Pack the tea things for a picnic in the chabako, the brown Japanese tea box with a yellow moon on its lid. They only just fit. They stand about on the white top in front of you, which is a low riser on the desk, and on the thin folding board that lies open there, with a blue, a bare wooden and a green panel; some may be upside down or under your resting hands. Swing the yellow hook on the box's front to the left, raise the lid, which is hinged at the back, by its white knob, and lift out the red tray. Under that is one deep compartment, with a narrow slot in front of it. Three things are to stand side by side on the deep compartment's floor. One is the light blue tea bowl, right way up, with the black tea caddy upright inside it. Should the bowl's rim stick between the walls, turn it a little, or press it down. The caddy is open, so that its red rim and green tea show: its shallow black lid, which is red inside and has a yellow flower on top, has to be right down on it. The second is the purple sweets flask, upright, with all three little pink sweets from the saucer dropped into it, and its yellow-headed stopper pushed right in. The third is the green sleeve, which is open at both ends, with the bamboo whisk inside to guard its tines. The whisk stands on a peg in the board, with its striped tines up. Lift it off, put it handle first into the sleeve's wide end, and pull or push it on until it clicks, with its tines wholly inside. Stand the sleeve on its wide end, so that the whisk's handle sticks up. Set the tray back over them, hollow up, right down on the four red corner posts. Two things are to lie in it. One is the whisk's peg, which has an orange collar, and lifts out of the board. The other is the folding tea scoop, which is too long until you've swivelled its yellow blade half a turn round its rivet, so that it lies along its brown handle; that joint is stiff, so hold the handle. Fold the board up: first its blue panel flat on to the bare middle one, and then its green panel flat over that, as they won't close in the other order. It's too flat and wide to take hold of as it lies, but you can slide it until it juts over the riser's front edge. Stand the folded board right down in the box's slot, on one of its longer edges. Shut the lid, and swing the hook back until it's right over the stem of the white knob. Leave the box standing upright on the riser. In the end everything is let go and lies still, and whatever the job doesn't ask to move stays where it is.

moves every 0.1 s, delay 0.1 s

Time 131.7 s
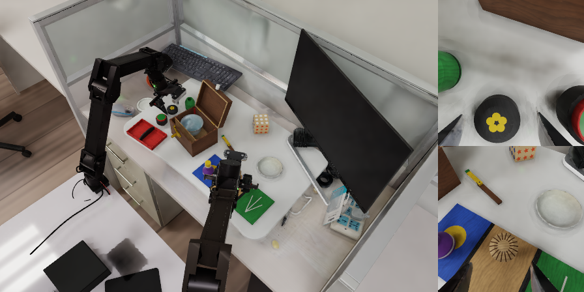C553 R514742406519564574597500476055 L452761499530593479446499416071

L501507501
L500506501
L499504501
L499503501500500501463
L500502501500500501463
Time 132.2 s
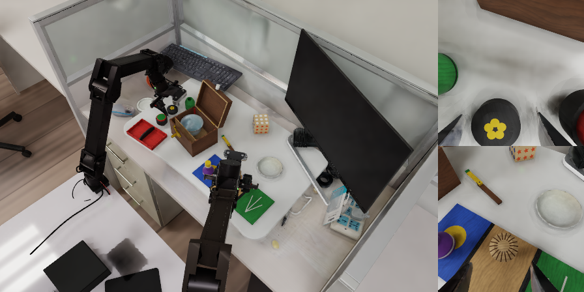C553 R514742406519564574597500476055 L452763499530593479447498416064

L499502501500500501477
L499502502500500500489
L499502502500500500489
L500502501500500500489
hold
L499501501
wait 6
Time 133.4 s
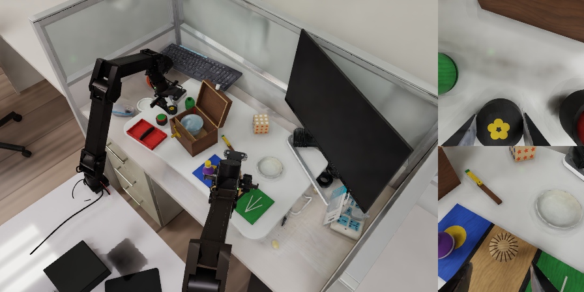C553 R514742406519564574597500476055 L452763499531593479447498415045

hold
L500491501
L500481501
L499460497500498501490
L499444493499497500490
L488454474499483500490
L477472456498470500490
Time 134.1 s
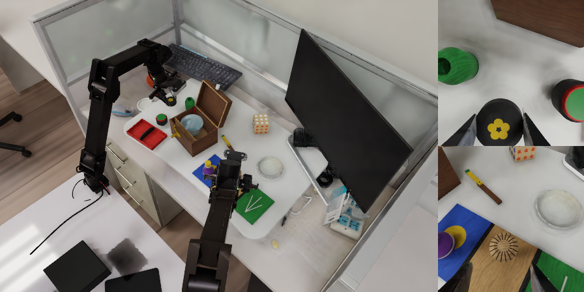C553 R514742406519564574597500476055 L451751500530594483451500413045

L476489454498465499490
L481496463501466496490
L490506478501477496490
L499511492501487497490
L503507499500494498490
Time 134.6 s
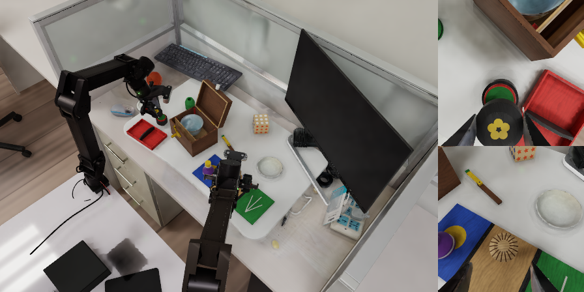C553 R514742406519564574597500476055 L440749482535594495493498400045

L503499500501498498490
L504495499
L503495498
L503495497
L503495497
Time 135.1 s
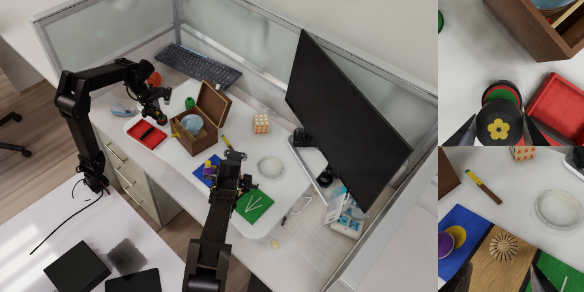C553 R514742406519564574597500476055 L440751483536593497497499400045

L502496498
L501498498
L501498498
L501499499
hold
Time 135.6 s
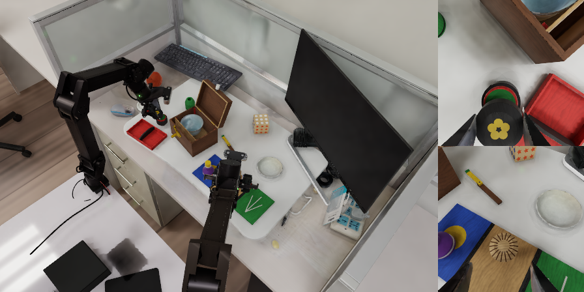C553 R514742406519564574597500476055 L441750482537593498497499400045

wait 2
L506499500500500505490
L511499500501500510490
L509503500501499510490
L503507501500498508490
L500507502500498505490
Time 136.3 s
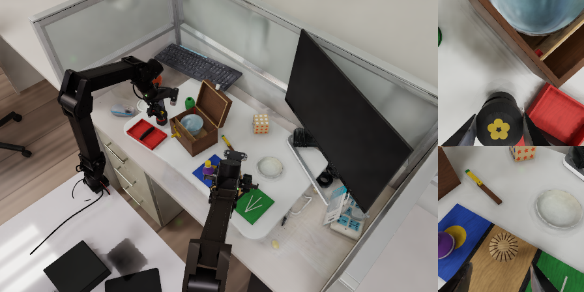C553 R514742406519564574597500476055 L445750481529596497495499400045

L500508502500499503490
L498507502
L498507503
L497506502
L496505502501500500490
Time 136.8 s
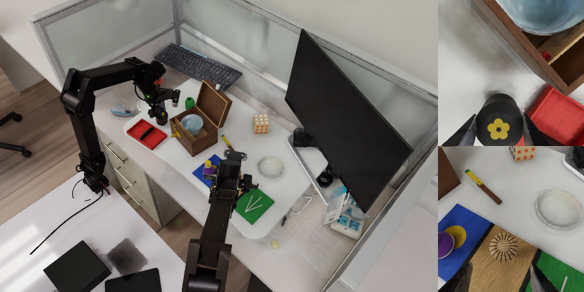C553 R514742406519564574597500476055 L445752481527596497496498400045

L496504502501500498490
L496503502501500496490
L497503502501500494490
L499504501500500493490
L500505501500501494490
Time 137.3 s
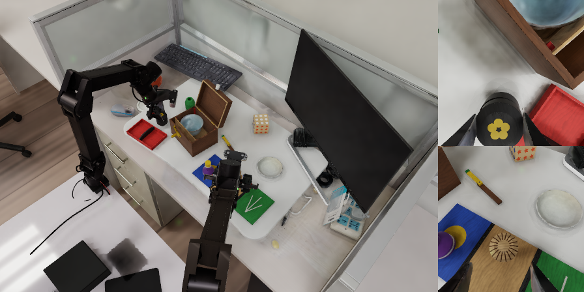C553 R514742406519564574597500476055 L444753482533594498497499400045

L501505501500501496490
L501503501
L500502501
L500502501501500499518
L500502501501500499518
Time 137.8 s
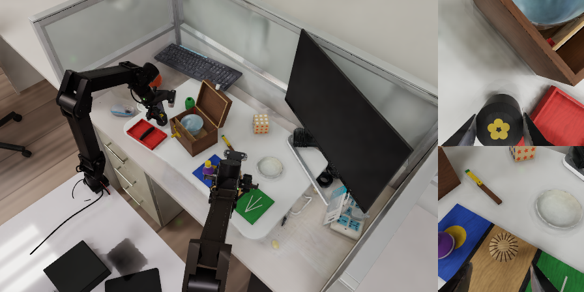C553 R514742406519564574597500476055 L444754482537593497497498400047

L500502501501500500512
hold
hold
hold
hold
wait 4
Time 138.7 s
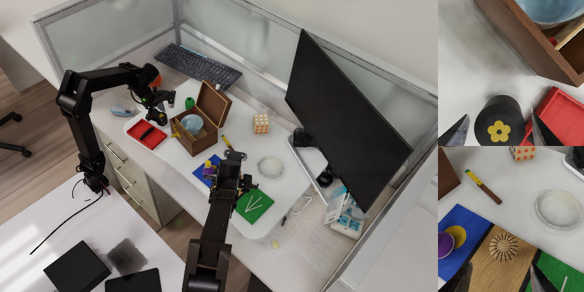C553 R514742406519564574597500476055 L444755482537593498497499400061

L498502499
L497504499
L498504499
L500503501
L501504501
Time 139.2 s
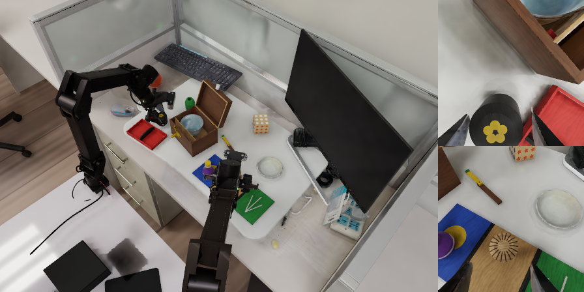C553 R514742406519564574597500476055 L444756481537593498497499400061

L501503501
L500502500
L500502500500501500472
L500502500500501500472
L500501500500500500485
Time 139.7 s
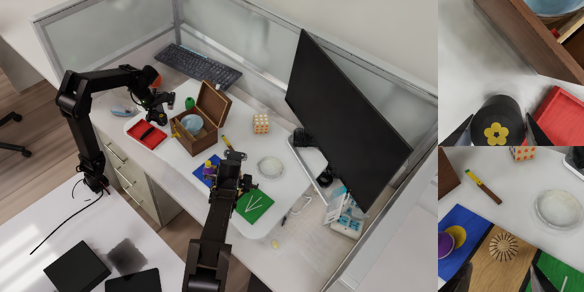C553 R514742406519564574597500476055 L444756482537593499496500400047

L500501500499500501489
L500501500499500500489
L500501500500500500489
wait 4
L500492500
L500483500
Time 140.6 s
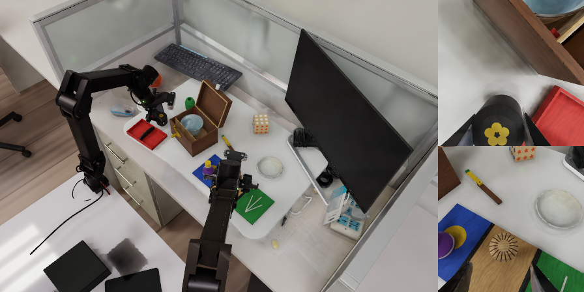C553 R514742406519564574597500476055 L444756482537593498496500400045

L503465498500498500490
L506451496500496500490
L510440493499493500490
L511437490498491501490
L522445485498482501490
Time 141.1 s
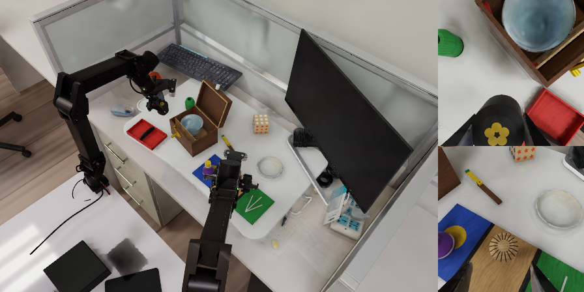C553 R514742406519564574597500476055 L448737482538593502501501400045

L533455481497474500490
L543478479497467500490
L547496481497462500490
L541514487498465500490
L534520493500469498490
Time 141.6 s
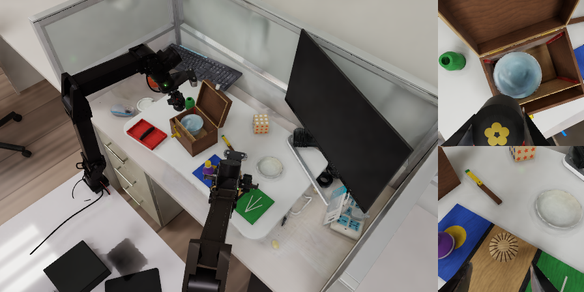C553 R514742406519564574597500476055 L467726472533593513540499408045

L521518498501478498490
L514514500501485499490
L507504502501492499490
L502499503502496499490
L499496503
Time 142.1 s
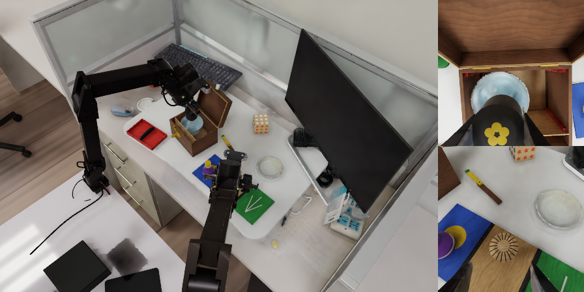C553 R514742406519564574597500476055 L475734470529593520561498421045

L499496502
L500495502
L500494502
L500495502
L500496501
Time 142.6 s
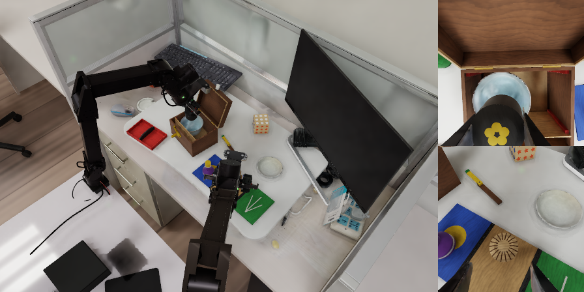C553 R514742406519564574597500476055 L475734470529593522562499422045

L500498500
hold
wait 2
L500509501499499501490
L500518502
L500529501
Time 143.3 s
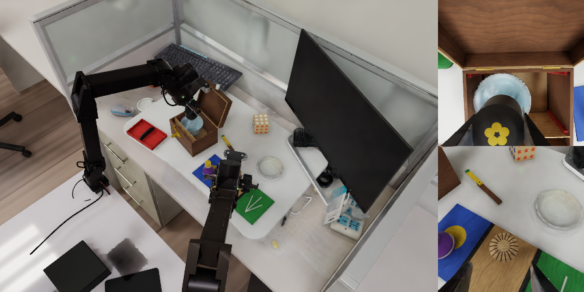C553 R514742406519564574597500476055 L475734470530593522562499422045

L501532501
L502522501
L502518501
L501519501
L501520500
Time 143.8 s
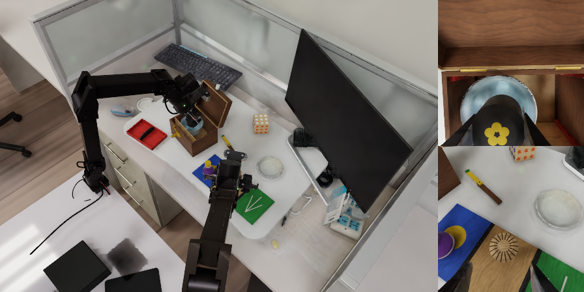C553 R514742406519564574597500476055 L475744470529593522563499422045

L501516501
L501514501
L500513500
L500512500
L500511500
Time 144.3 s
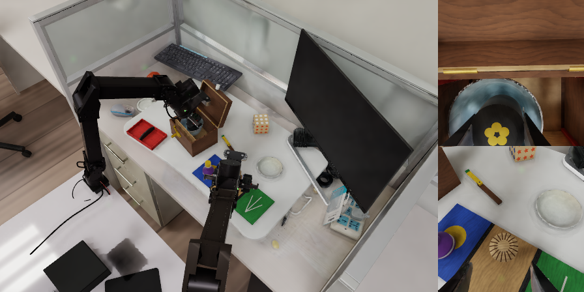C553 R514742406519564574597500476055 L476750470529593522563499422045

L500511501
L499512500
L499509500
L500506500
L500504500500500501514
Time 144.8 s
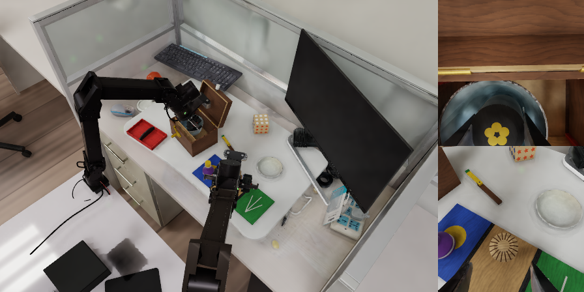C553 R514742406519564574597500476055 L476753470529593522563499422045

L499504500499500501508
L499504500
L500504500
L500503499
L499502499
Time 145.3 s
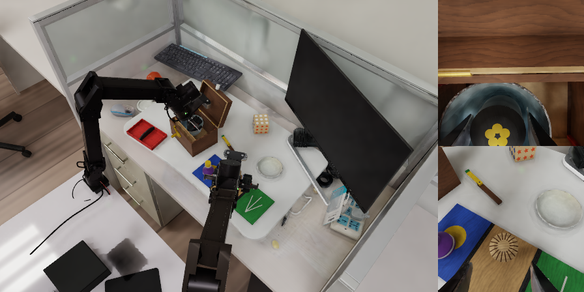C553 R514742406519564574597500476055 L476753470529593522563499422053

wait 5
L499492500
L499483500
L500468500
L499457501501500499500
L494450511500504493509
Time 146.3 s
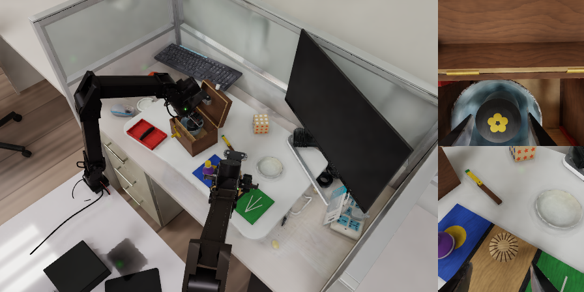C553 R514742406519564574597500476055 L476746470529593521563498422053

L489450521498507488509
L485464537501512480505
L485478545504518473500
L487492548512520471500
L490497546519521471500
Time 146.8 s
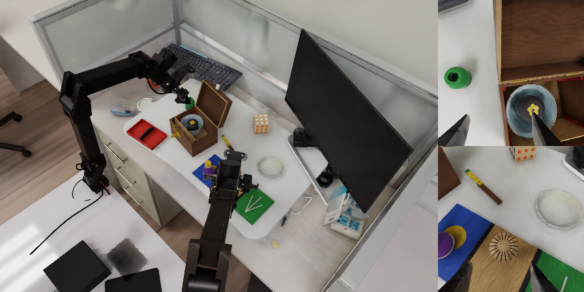C553 R514742406519564574597500476055 L468732486555582516550483415061

L495515539521518475500
L498531533521516479500
L499541524517511485500
L500538518514508488500
L503523513512506491500
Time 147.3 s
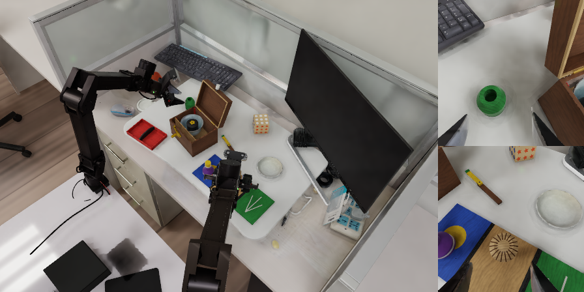C553 R514742406519564574597500476055 L463748501580557517527491404061

L502514510509504494500
L503502506507503496500
L502498503504502498500
L502495501502502498500
L502496501
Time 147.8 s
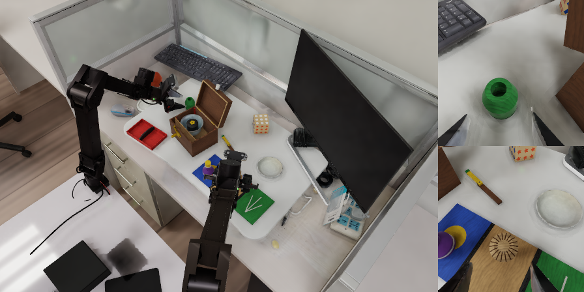C553 R514742406519564574597500476055 L464755504584551519523498403061

L502496501
L502496501
L501496501
L501497501
hold
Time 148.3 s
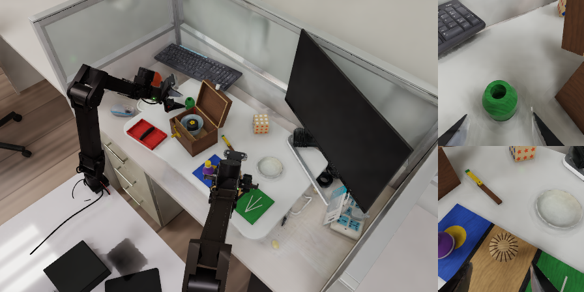C553 R514742406519564574597500476055 L464754504585550518522498402061

hold
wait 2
R502504504 L508505502
R502508508 L514509504501499500500
R502507509 L513510504
R503506509500499499500 L510508504
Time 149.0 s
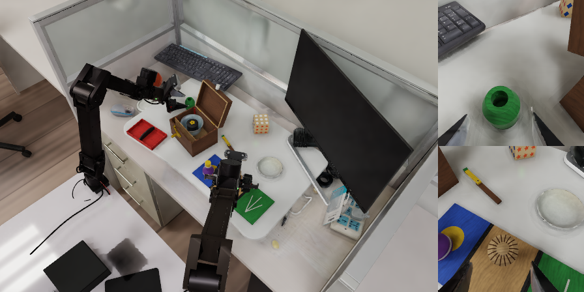C553 R514744407519565574597499475055 L467756505585549518521499402061

R503505510 L507505504
R502505510 L506505503
R502503509 L506505503
R502503508 L505505503
R502502507 L504504502
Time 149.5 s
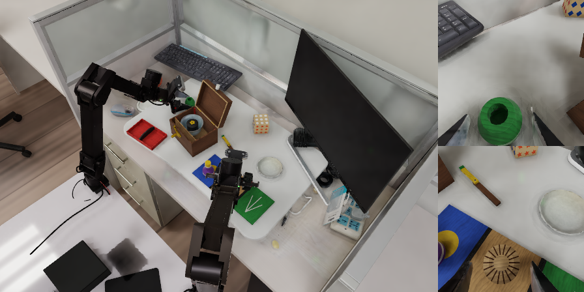C553 R515747411519565573597499476055 L470758506585549519521500402061

R502502507 L504504502
R501502506 L503503502
R501502505 L501503501
R500500504 L500502501500499501468
R500499503 L500502501500499501468
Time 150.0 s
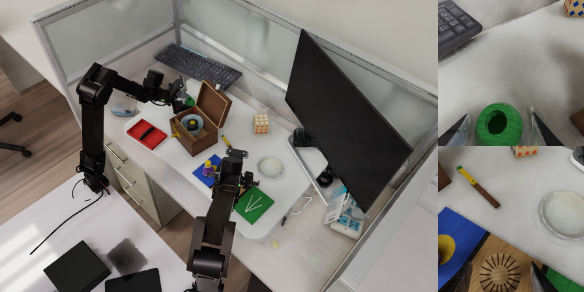C553 R516749413519565573597499476055 L472758506585549518521500402055

R500499502 L500502501500499501482
L500502500499499501489
L499502500499499501489
L499502500499499501489
R500499501500500500469
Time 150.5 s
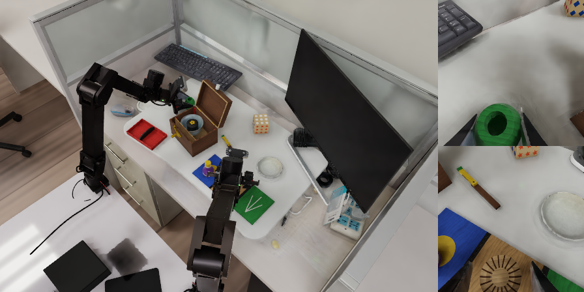C553 R516749413519565574597499476055 L472758507585549519522500402041

R500499501500500500469
R500500500500500500482 L499502500
R500501499500500500492
R500501499500500500492 L499502500
R500500499500500500492
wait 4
R500496500 L497492499
R500492500 L494483498
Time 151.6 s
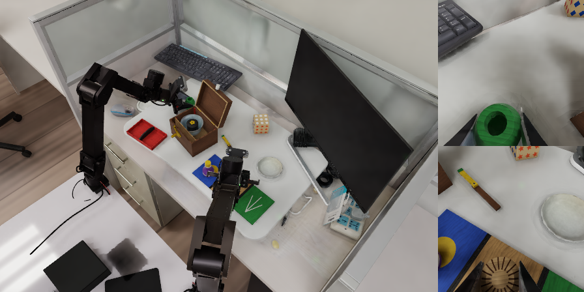C553 R516748413519565574597499476033 L472758507585550519522500402041

R500489500 L493475498
R500489501 L495469499502501498490
R500491501 L497471500503502497490
R500494501 L499480500503503497490
R500491501 L499479499502503497490
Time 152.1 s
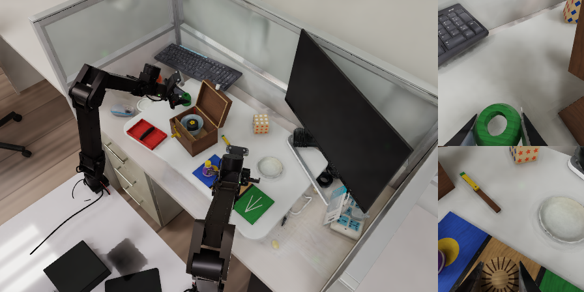C553 R516745413519565574597499476033 L468751506583552520525498403041

R500488501 L498472498502503497490
R500487501 L500475499503503496490
R500489500 L502484499503503496490
R500492500 L503492499502503497490
R500494501 L503492499502502497490
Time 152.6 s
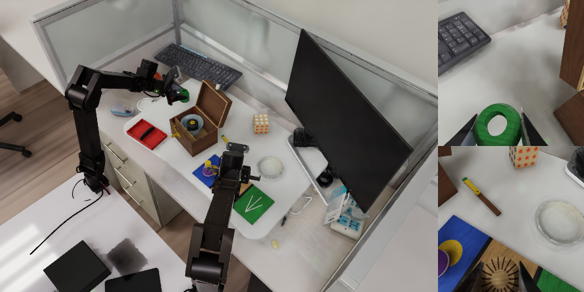C553 R516741413519565574597499476033 L467746506583552520524498403041

R500496501 L503491499503502497490
R500497501 L503491499503502497490
R500497501 L503492500502502497490
R500497502 L502495500
R500497502 L501497500
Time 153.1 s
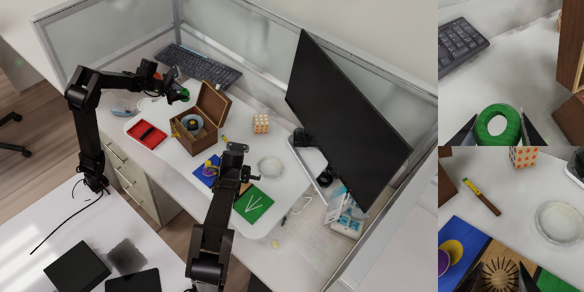C553 R516741413519565574597499476033 L468745505584550519523498403041

R500497501 L500498501
hold
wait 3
R508495497 L500492496503502499490
R516491494 L499484491506504499490
R530482488 L497470481512509498490
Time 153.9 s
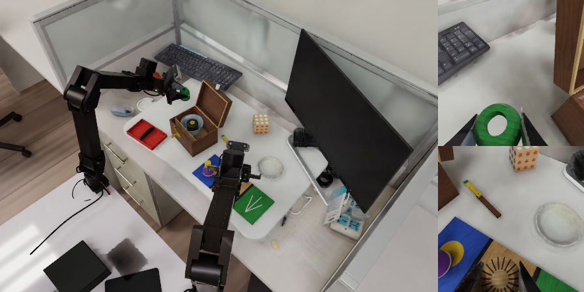C553 R517739413519565574597499476033 L468742505585548519521502402041

R540476483 L495462473515512498490
R530460485499502503490 L495452466519515497490
R516448488498506506490 L494448463522516498490
R492442494498510509490 L495447461524516499490
R479445497496515512490 L496448460526516500490
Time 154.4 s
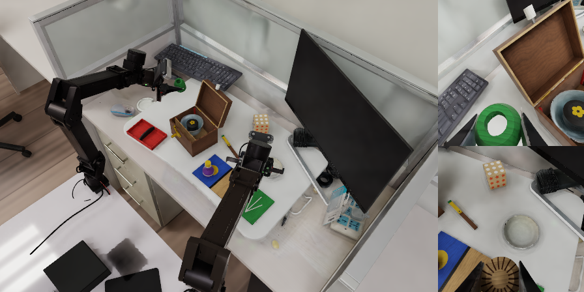C553 R531718408523564573595502469033 L465718492591538515502532405041

R473447498494517513490 L502461459529517500490
R475449498493519513490 L507474458531517499490
R478456496492518512490 L513490461531517498490
R481462495492517511490 L516498464533517496490
R488477495492513508490 L518502466534516494490
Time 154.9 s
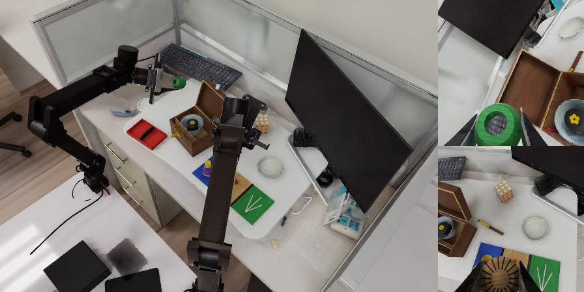C553 R519687410527571565584516448033 L468701472596528505481574435041

R492488494493509505490 L519501466535515492490
R497498495495505502490 L520500467535514490490
R500504496496503501490 L520500467535513489490
R502504499498502500490 L520499467535512487490
R502504500 L521499466535512485490
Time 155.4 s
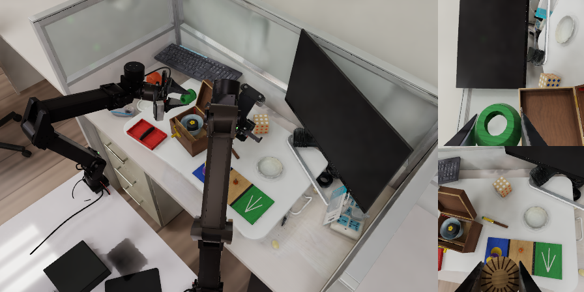C553 R515681409528576559578518440033 L477701454598515490484598490041

R502504500 L521499465534511483490
R502503501 L521500465533510482490
L521499465532508480490
L522499464532507478490
L527500466531505476490
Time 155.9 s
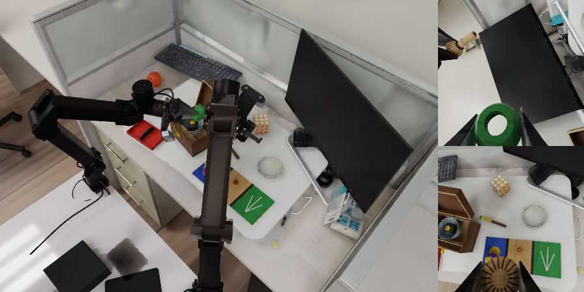C553 R516682409529576558577517439033 L487701434596497471516590542041

L530501467530505474490
L537503470529504473490
L542502472529503472490
L542503476526501473490
L540505478524500475490
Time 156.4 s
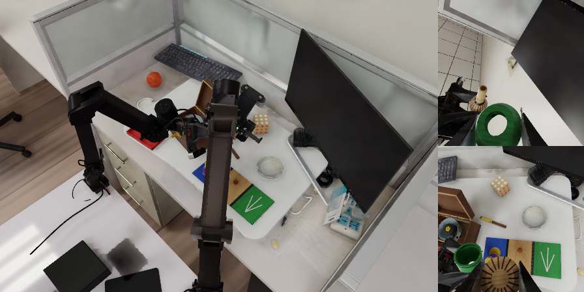C553 R516682409529576558577517439033 L505703418586477454551548571041

L529504484517500481490
L520504489511499487490
L510502496505499493490
L504502499
L502502501
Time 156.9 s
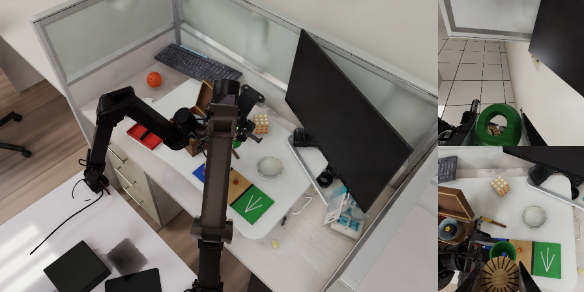C553 R516682409529576558577517439033 L515704411578469446561518578041

L503502501
L503503501
L503503502
L502502502
L501501501
hold
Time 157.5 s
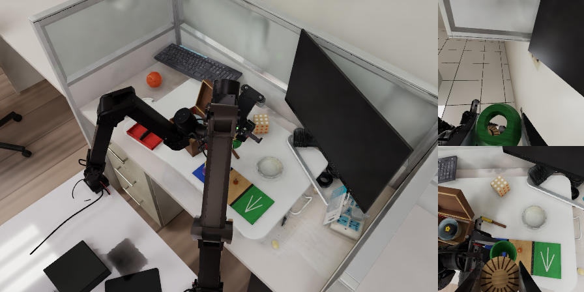C553 R516682409529576558577517439033 L515704412578468447560518578041

hold
hold
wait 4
R504502506
R509505513500501500490
R508506514
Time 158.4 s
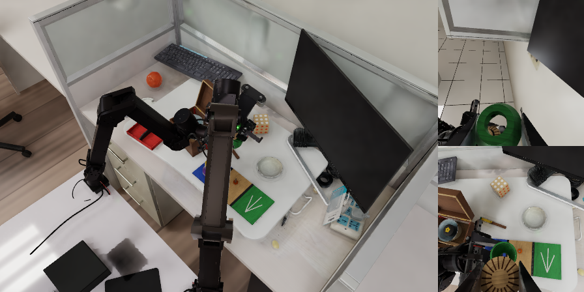C553 R517682410530576558577517438033 L515705412579468447560518578041

R505504511
R500505506
R498509504
R495513502
R493512501
